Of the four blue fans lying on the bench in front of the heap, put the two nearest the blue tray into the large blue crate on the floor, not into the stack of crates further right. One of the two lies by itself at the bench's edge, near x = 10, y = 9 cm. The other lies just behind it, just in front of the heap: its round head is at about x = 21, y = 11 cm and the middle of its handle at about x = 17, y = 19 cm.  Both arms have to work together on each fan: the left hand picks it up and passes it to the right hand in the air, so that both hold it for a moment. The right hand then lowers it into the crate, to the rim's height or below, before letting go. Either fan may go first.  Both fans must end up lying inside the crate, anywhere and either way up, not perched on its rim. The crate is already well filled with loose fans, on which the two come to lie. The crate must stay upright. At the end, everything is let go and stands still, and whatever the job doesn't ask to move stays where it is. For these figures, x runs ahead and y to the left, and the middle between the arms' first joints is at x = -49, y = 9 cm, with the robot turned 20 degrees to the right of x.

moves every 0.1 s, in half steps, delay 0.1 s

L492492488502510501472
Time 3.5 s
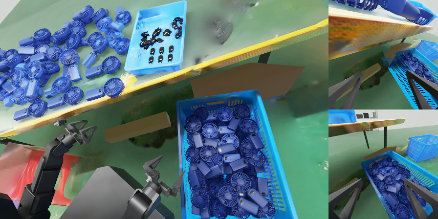C559 R461661276553536577582501442099e402672175 L360662327555538574583472452099e291671233

L484488473503518503472
L457468453510534513486
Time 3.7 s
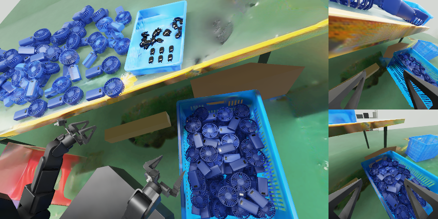C559 R461661276553536577582501442099e402672175 L361661326560536571580471448078e288671233

L442450433512548516500
L431428434523552523500
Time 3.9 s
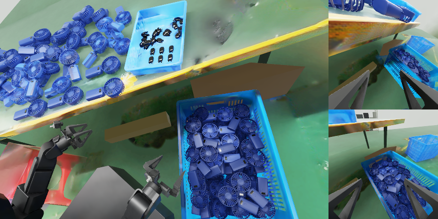C559 R461661276553536577582501442099e402672175 L358658319569537562572473436070e277667235

L440416434522556525500
L446402454522554529500
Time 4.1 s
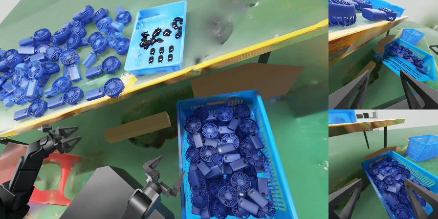C559 R461661276553536577582501442099e402672175 L352651312578539549558481421070e261660240

L452392474525550533500
L467388516526544535500
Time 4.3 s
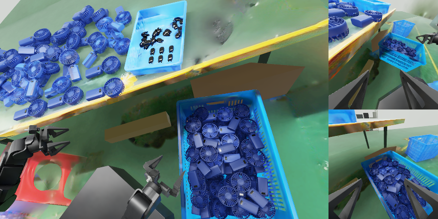C559 R461661276553536577582501442099e402672175 L347643307582545534543490410070e248650251

L478388549526540535500
L490402592524528535500
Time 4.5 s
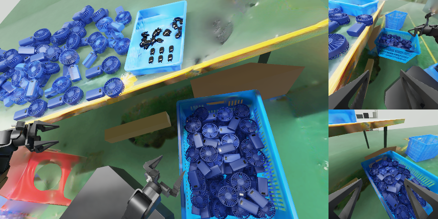C559 R461661276553536577582501442099e402672175 L344631308582553523527499404070e240638268

L495430620516514538500
L507452632507506534500
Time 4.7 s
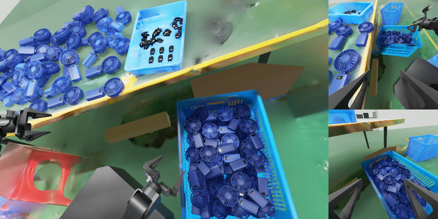C559 R461661276553536577582501442099e402672175 L344622317577560519517510402070e238623287

L510464640504502535500
L519480640496498533500
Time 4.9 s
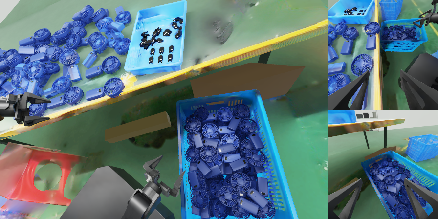C559 R461661276553536577582501442099e402672175 L345617330570569518512514402070e241610301

L527484646496492529500
L547496637489492524500e608498592
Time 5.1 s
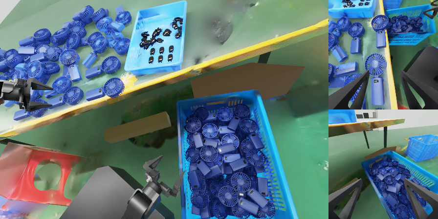C559 R461661276553536577582501442099e402672175 L346614344560578520510517402070e248604312

L561508630486490522500e618486589
L557514628484486530500
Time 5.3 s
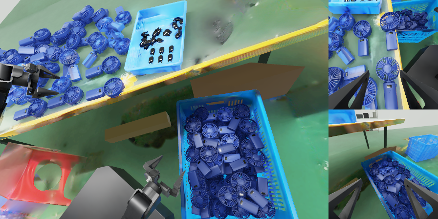C559 R461661276553536577582501442099e402672175 L351614356552583518510515402070e259604321

L569520620481486529500
L580534601478486534500
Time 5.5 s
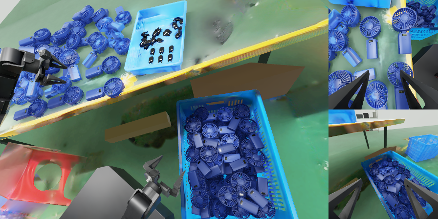C559 R461661276553536577582501442099e402672175 L358614368543589516513511401070e271598329

L580540586476484535500e643396552
L565534555482488527500
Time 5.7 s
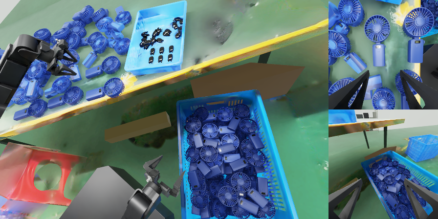C559 R461661276553536577582501442099e402672175 L366617377532594510516505401070e284589335

L542526538488488521500
L515520515493494510500
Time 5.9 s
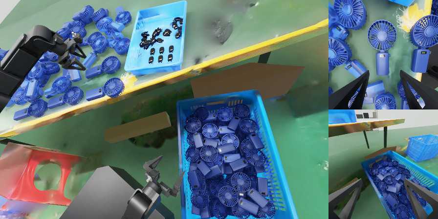C559 R461661276553536577582501442099e402672175 L373619382524597506519501402070e295582338

L495512511498496505500
hold
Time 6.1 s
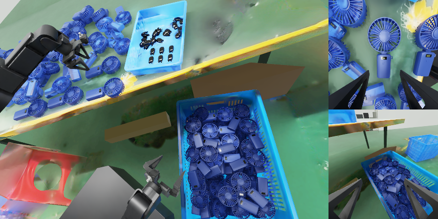C559 R461661276553536577582501442099e402672175 L374622383521598504521500402070e299581338

hold
hold
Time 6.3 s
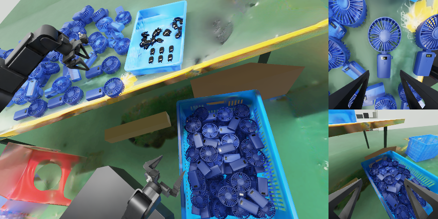C559 R461661276553536577582501442099e402672175 L373622383521598504521500402070e299581338

hold
L503512499
L507528499
L512556499
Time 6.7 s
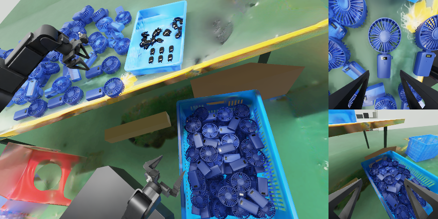C559 R461661276553536577582501442099e402672175 L374622384522598505521500402071e299581338

L515582496498504504500e521506503
L515584491496504505500e525500502
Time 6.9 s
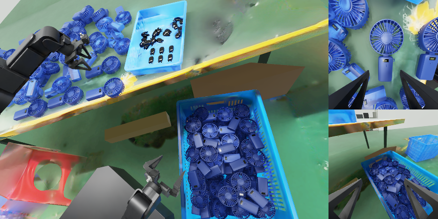C559 R461661276553536577582501442099e402672175 L375626385523597506521501402071e299581338

L509564495499502508500
L512534499
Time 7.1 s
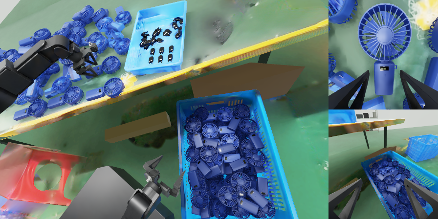C559 R461661276553536577582501442099e402672175 L376634384521598504520500402071e301582338

L509528495
L507522494497502501460
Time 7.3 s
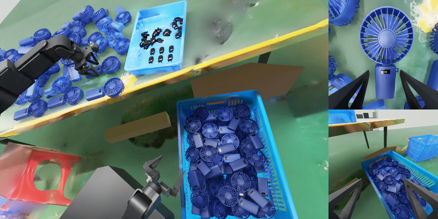C559 R461661276553536577582501442099e402672175 L377635385522597505521501402071e302582338

L502518495497502503460e509494500
L505514493499500502460e509492500
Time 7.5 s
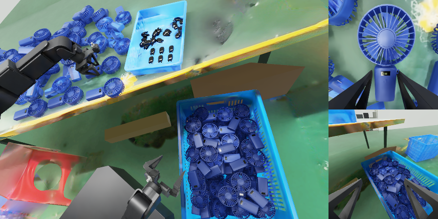C559 R461661276553536577582501442099e402672175 L377636385522597505521500402051e303582339

L501516494500502504460
L503510493499502502460
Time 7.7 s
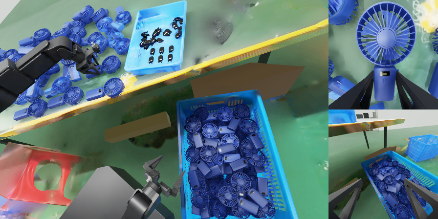C559 R461661276553536577582501442099e402672175 L377637385522597505521500402047e303581339

L503510493499502502460
R495492502505496504473 L503492493
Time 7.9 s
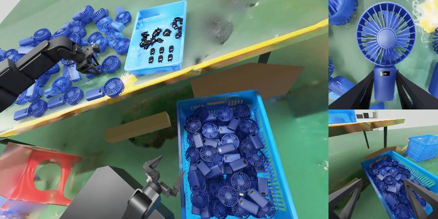C559 R461661276553536577582501442099e402672175 L377637385522597505521500402047e303581339

R489484504509490509473 L503472493
R484464506519482517486 L505426493
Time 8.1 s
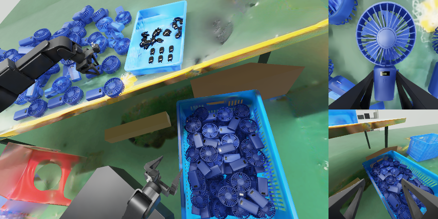C559 R459661277550536579583505445078e403672174 L376636384521598504521500402047e303580339

R482448505524476524500 L511386496
R486436502527474523500 L529360484498500484490e496426494
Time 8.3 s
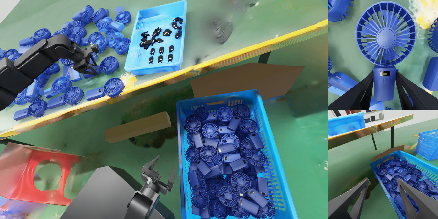C559 R456658278539534586586519453071e403672174 L375632383517598502521499402047e303578338

R485430509531472525500 L543364467493500477490e495428491
R487436510531472525500 L547400442492502479490
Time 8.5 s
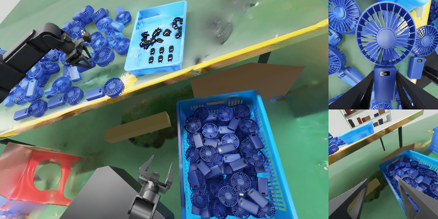C559 R452652279525527593588534466071e406672173 L380617381525597499521494402047e303572338

R489442510531472525500 L564430419484500473490
R491450511528472526500 L576452398482506470490
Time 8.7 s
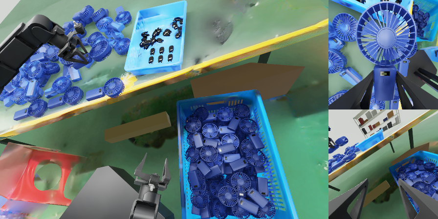C559 R448644281511516598587546483071e408671173 L385609375532595495522488403047e302568337

R492458514527472527500 L580462393483506469490e498492499
R493460516529470528500 L580476389482504470490e504498500
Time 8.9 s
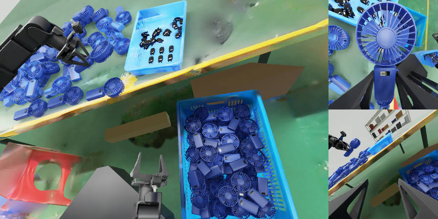C559 R445639282498505600582557499071e410671174 L394604365544589489520478405047e302568337

R493464516526470529500 L575490389485504476490
R496470518524472530500 L584486380480508471490
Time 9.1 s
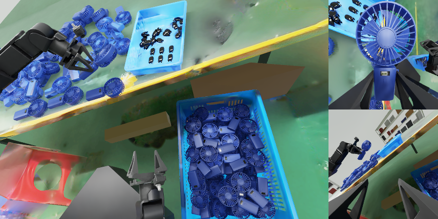C559 R443635283488495599577563513071e412671176 L399604358550586485520472406047e302568337

R489468519526470529500 L589492373480508471490
R485472524528468530500 L586502376482506472490
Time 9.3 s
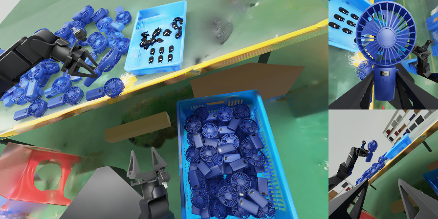C559 R442630284476480595564570531071e414671179 L410602345561576478515462409047e305570338

R483474528527468532500 L580500378482506470490
R483476529528468534500 L580498378481506470490e551572503
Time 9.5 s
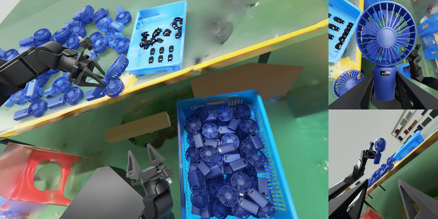C559 R441626285468467589552572546071e416670183 L419603334568568474511455412047e309575338

R480474530528466534500 L580500378480508471490e562584499
R484478532527468532500 L581502381478506471490
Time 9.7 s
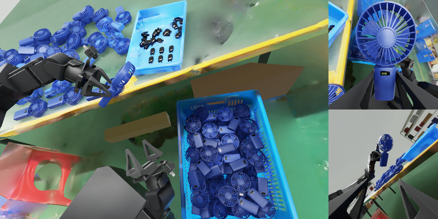C559 R439623286463456582541572557071e417670186 L425603326573562471508450414047e312580339

R484478530528470530500 L575500389482504472490
R488486527518476523500 L551496420487504479490
